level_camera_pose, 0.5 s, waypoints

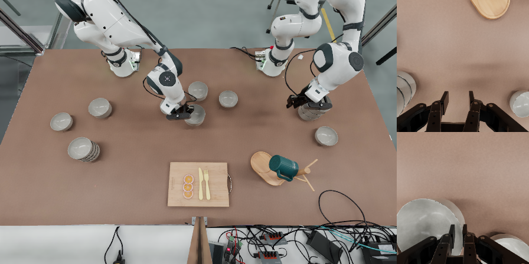R -83 950 466, 13 99 2, -99 13 -3, 17. L 501 855 474, -18 98 2, -98 -18 -4, 41. Camera 1047, 0 94 35, 100 0 0
R479738367513599502401513497017 L625714369482598502402482496041

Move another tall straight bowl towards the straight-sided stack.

R482743364513599501401513497000 L625714369482598502402482497041
